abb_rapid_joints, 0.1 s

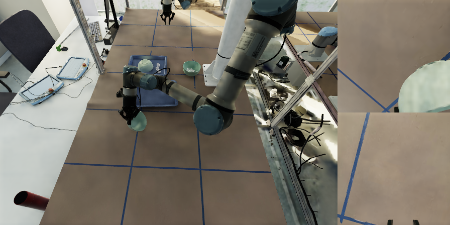R joints 59 -90 116 -89 127 115, 448 -506 177, 0 0 -100, -97 -25 0, 30. L joints -59 -115 -88 -80 -99 18, 634 582 141, 9 53 -84, -78 -49 -39, 6. Camera 382 1126 999, 2 -59 -81, -100 -3 0
T_ROB_R: MoveAbsJ [59.3,-89.6,115.5,-89.3,126.6,115.4], vmax, fine, tool0;
T_ROB_R: g_MoveTo 30.1;
T_ROB_L: MoveAbsJ [-58.9,-114.6,-87.8,-79.9,-99.0,17.7], vmax, fine, tool0;
T_ROB_L: g_MoveTo 5.7;

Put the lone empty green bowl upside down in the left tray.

T_ROB_R: g_MoveTo 29.8;
T_ROB_L: MoveAbsJ [-57.5,-106.6,-97.1,-90.3,-93.5,4.8], vmax, fine, tool0;
T_ROB_L: g_MoveTo 0.0;
